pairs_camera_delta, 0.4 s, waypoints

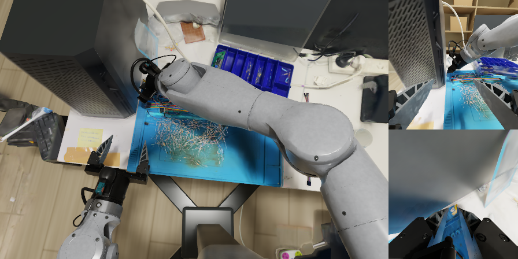R -155 -150 796, -53 -17 83, 60 -77 22, 20. L -164 33 620, 15 -84 52, 99 15 -4, 83. Camera 743, 1 -27 -96

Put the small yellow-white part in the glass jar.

R: position x=+2 y=+2 z=+4 rotation rx=+0.0 ry=+0.2 rz=-0.9 grip=-11 | L: position x=+0 y=+0 z=+0
